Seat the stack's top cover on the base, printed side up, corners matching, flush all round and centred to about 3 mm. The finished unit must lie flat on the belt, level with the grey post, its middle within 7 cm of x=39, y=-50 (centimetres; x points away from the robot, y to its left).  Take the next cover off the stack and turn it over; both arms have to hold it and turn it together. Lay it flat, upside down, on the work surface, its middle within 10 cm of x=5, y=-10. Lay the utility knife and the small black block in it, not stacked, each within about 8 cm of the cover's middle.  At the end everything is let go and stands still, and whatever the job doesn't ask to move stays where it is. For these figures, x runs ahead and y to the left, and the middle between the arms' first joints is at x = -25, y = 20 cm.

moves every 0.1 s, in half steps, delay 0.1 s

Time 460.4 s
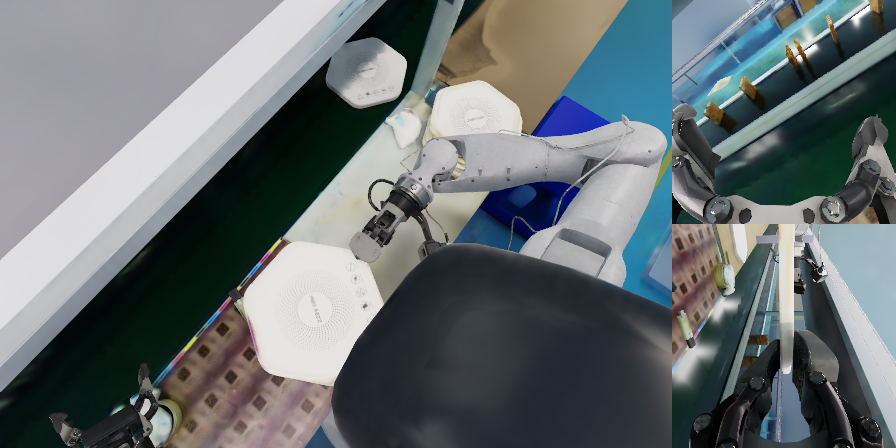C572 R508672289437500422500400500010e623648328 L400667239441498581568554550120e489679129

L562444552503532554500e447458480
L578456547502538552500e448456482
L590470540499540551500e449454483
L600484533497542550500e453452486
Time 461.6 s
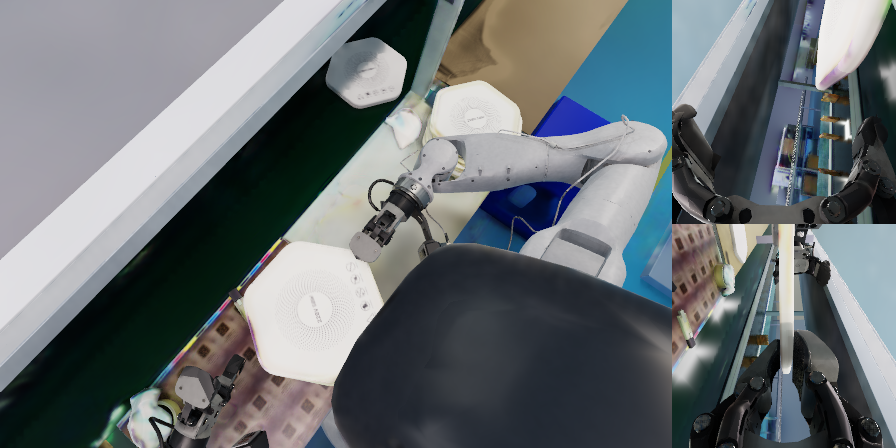C572 R508672289437500422500400500010e623648328 L457664248542486590513599509120e465653122

L550542462490528519500e484472500
L537534467492524514500e488478500
L526526473494518510500e491484501
L512516484497510506500e496490500
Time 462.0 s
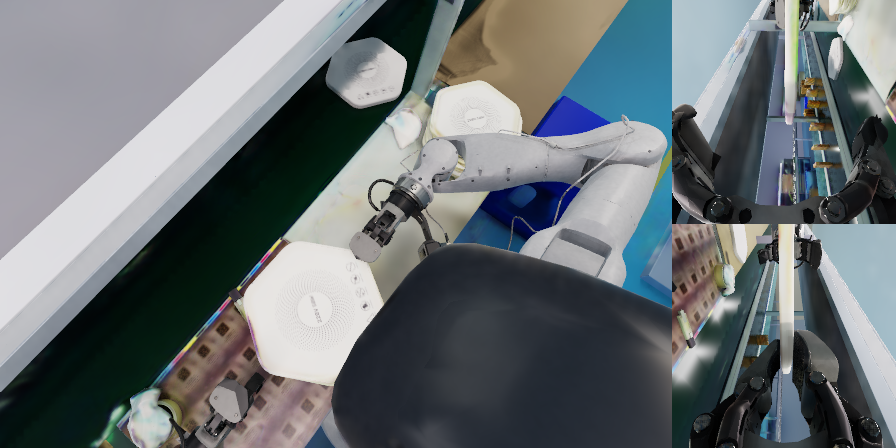C572 R508672289437500422500400500010e623648328 L467672240560498580502600501120e462648122

L503506494e499494498
hold
hold
hold
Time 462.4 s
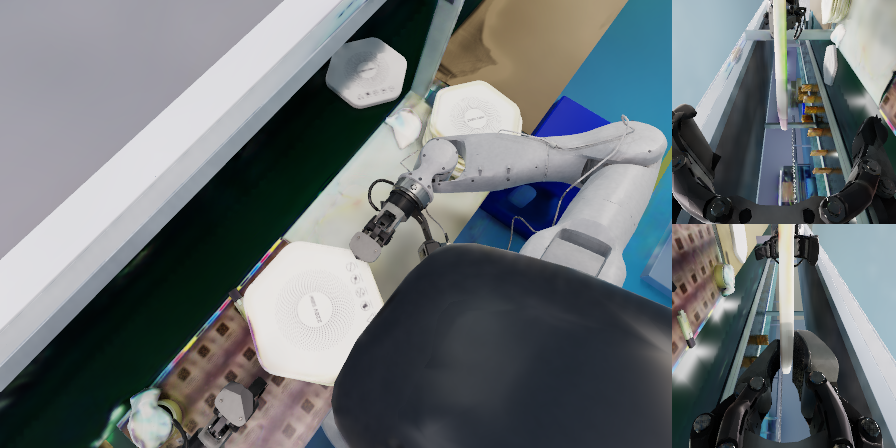C572 R508672289437500422500400500010e623648328 L468673239563500578500600500120e461647122

hold
L508500509500500500460
L513502515500500500460
L517498518500500500460
L513498515500500500460
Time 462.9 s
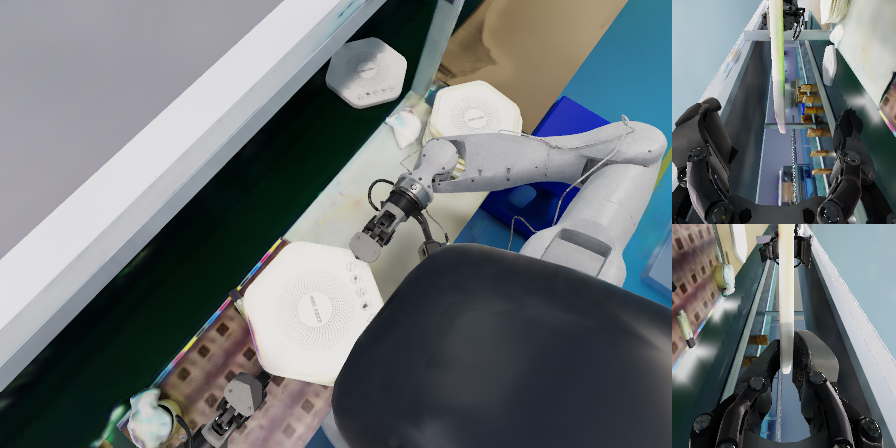C572 R508672289437500422500400500010e623648328 L469673241563500578500600500083e461648123

L511498512502500499460
L509498511502500499467
L509500511500500500482
L509498511500500500493
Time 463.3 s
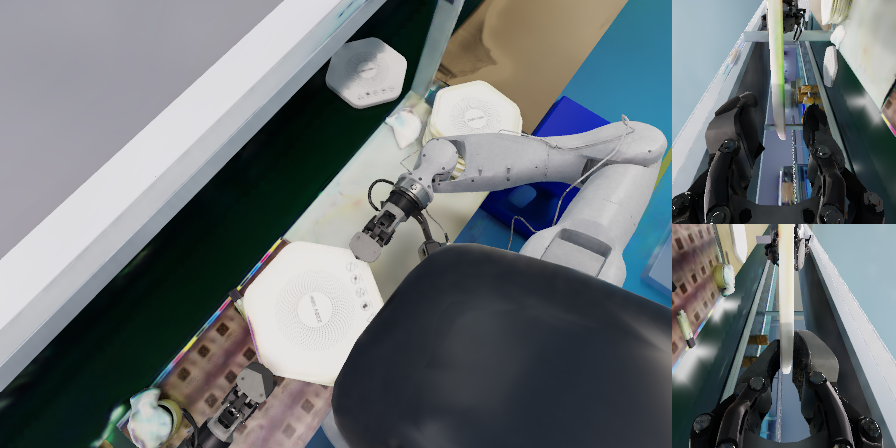C572 R508672289437500422500400500010e623648328 L471674243563500578500600500034e461651124

L510498510
L506498506
L502498503
hold
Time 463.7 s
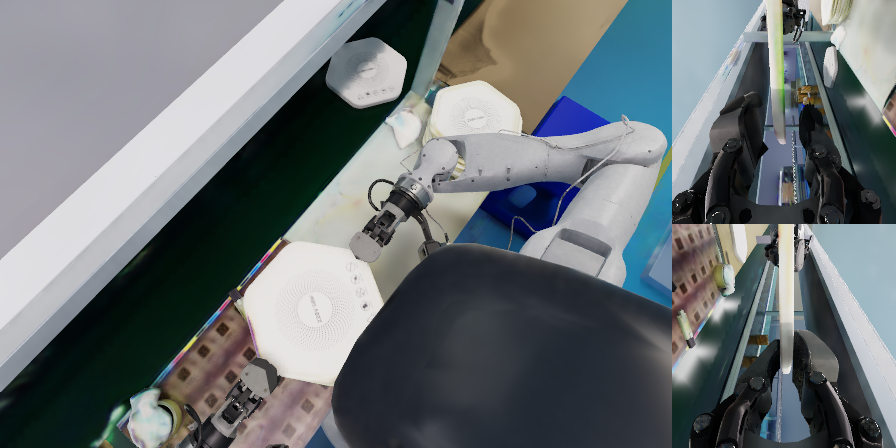C572 R508672289437500422500400500010e623648328 L472673244563500578500600500030e461652124

hold
hold
hold
L503500501499500498470
L502500499499500498470
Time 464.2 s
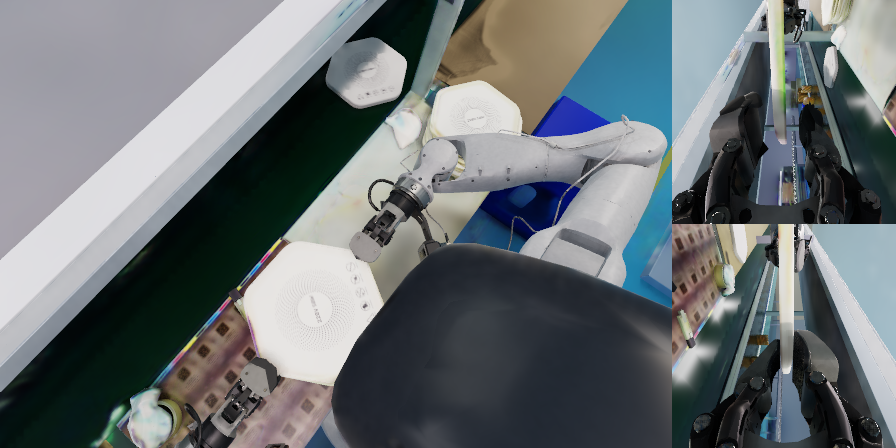C572 R508672289437500422500400500010e623648328 L472673244563500578500600500023e461652124

L500500500499500498483
R500500500499500498491 L500500500499500498491
R500500500490500487491 L500500500490500487490
R500500500482500476491 L500500500482500476490
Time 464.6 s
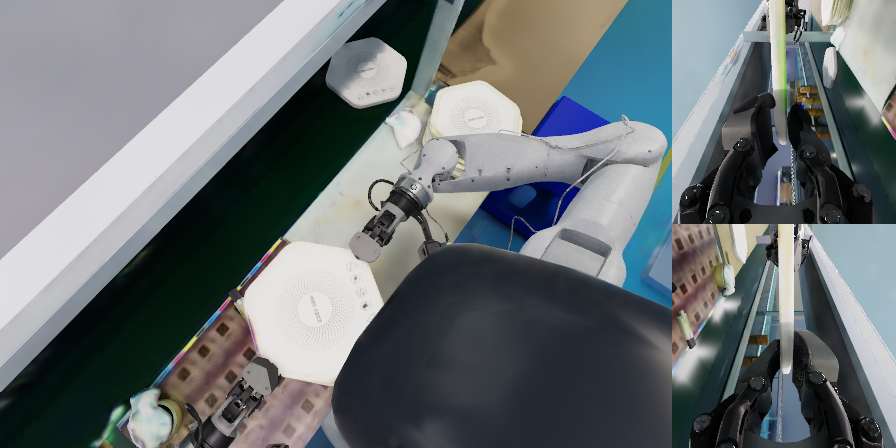C572 R508672289437500422498400502010e623647328 L472673245563500578502600498010e461652124

R499500498469500462491 L502500499469500462490
R499500498460500451491 L502500499460500451490
R500500500458498448491 L503500498459500450490
R500500500460498447491 L503500498459500450490
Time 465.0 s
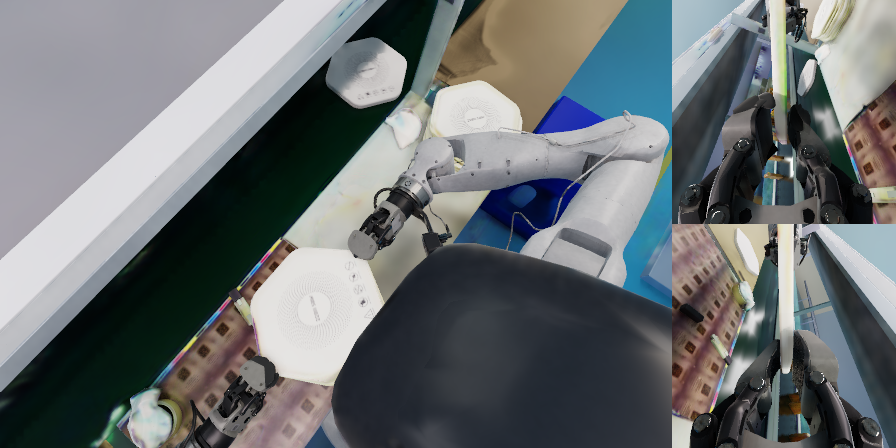C572 R508672289437499422469409526010e622645329 L472673244562500578532591475010e460650124

R499500498459500450491 L502500499459502450490
R499502498459500450491 L502500499457502449490
R499502498458500448491 L502500499457502449490
R500500500459500450491 L503498498459500450490
